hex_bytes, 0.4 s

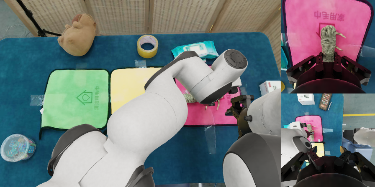R 231 496 78, -1 100 3, -2 3 -100, 85. L 266 802 280, 0 100 1, 14 1 -99, 34. Camera 822, 0 94 34, 100 0 0

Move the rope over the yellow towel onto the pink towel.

8008008008008008000037F3806782805804814551
